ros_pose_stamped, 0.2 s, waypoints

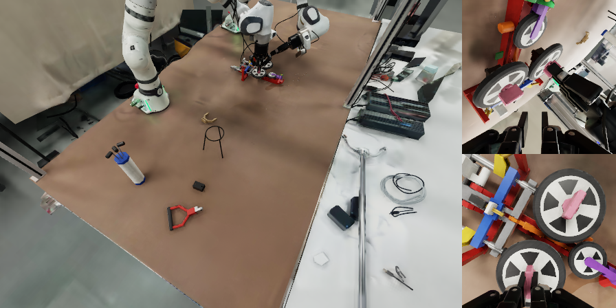R 431 -53 94, -1 2 -100, 86 52 1, 10. L 462 70 142, -63 -70 -33, 37 -65 67, 20. Camera 855 -1124 852, -29 49 -82, 87 49 -2
right_pose: {position: {x: 0.4306, y: -0.0528, z: 0.0936}, orientation: {x: -0.492, y: -0.871, z: -0.007, w: 0.007}}
right_gripper: {position: 0.0097}
left_pose: {position: {x: 0.4620, y: 0.0699, z: 0.1420}, orientation: {x: 0.815, y: 0.022, z: -0.401, w: 0.419}}
left_gripper: {position: 0.0196}

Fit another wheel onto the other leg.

right_pose: {position: {x: 0.4295, y: -0.0521, z: 0.0928}, orientation: {x: -0.587, y: -0.809, z: -0.004, w: 0.007}}
right_gripper: {position: 0.0000}
left_pose: {position: {x: 0.4617, y: 0.0701, z: 0.1414}, orientation: {x: 0.814, y: 0.022, z: -0.401, w: 0.419}}
left_gripper: {position: 0.0193}
